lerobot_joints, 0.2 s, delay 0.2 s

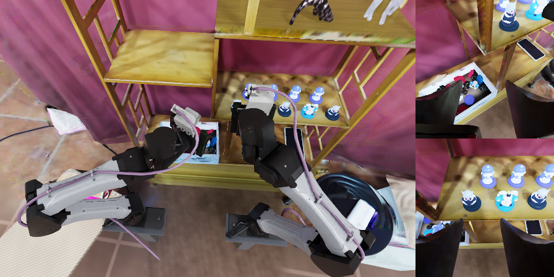R joints 47 48 70 -40 46 12, 240 -142 371, 98 0 -21, 0 -100 1, 59. L joints -60 48 48 -10 -29 -4, 220 5 299, 85 -51 -16, -51 -86 -2, 72. Camera -196 -47 900, 54 3 -84, 8 -100 1
{"right_j1.pos": 47.3, "right_j2.pos": 48.5, "right_j3.pos": 70.2, "right_j4.pos": -39.6, "right_j5.pos": 46.0, "right_j6.pos": 12.2, "right_grip.pos": 67, "left_j1.pos": -60.3, "left_j2.pos": 48.5, "left_j3.pos": 47.8, "left_j4.pos": -10.0, "left_j5.pos": -28.9, "left_j6.pos": -4.4, "left_grip.pos": 82}

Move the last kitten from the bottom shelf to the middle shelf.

{"right_j1.pos": 47.5, "right_j2.pos": 48.2, "right_j3.pos": 70.2, "right_j4.pos": -39.6, "right_j5.pos": 46.4, "right_j6.pos": 11.9, "right_grip.pos": 69, "left_j1.pos": -60.3, "left_j2.pos": 48.5, "left_j3.pos": 47.8, "left_j4.pos": -10.0, "left_j5.pos": -28.9, "left_j6.pos": -4.4, "left_grip.pos": 83}
